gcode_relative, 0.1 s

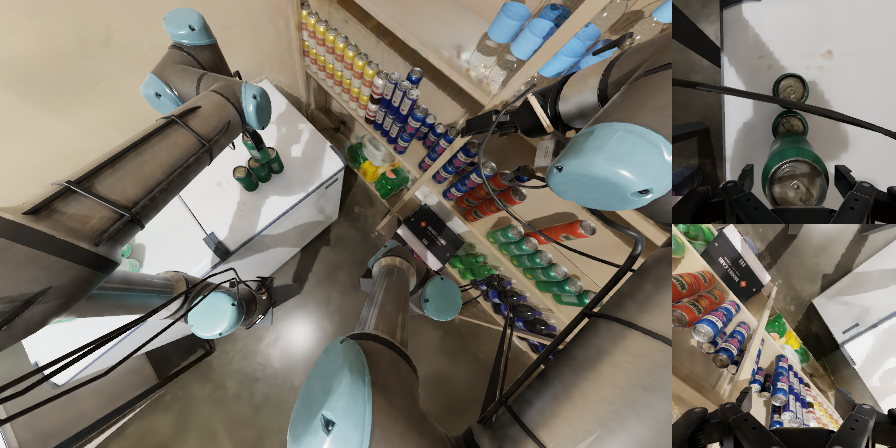R 370 -359 421, 46 0 -89, 0 100 0, 88. L 541 245 210, 0 0 -100, 80 60 0, 87. Camera 76 2 768, 27 -5 -96, -6 -100 3

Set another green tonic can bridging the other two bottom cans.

T2 G91 G1 X0.2 Y0.1 Z5.2 A0.0 B0.0 C0.0 S87.6
